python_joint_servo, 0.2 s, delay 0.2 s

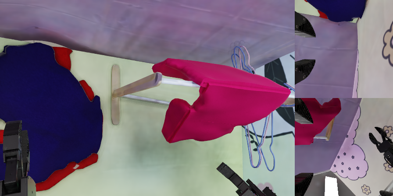R joints 47 -23 -26 -119 108 -40 -73, 209 -196 374, 46 82 33, -54 -3 84, 95. L joints 60 23 -1 -151 108 -29 10, 314 305 329, 93 12 -33, 32 14 94, 46. Camera 273 226 923, 21 -33 -92, 0 -94 34
right.servo_j([0.828, -0.409, -0.446, -2.079, 1.894, -0.702, -1.270])
right.gripper.move(0.095)
left.servo_j([1.040, 0.398, -0.014, -2.635, 1.879, -0.498, 0.182])
left.gripper.move(0.046)

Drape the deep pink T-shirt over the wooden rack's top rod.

finish()
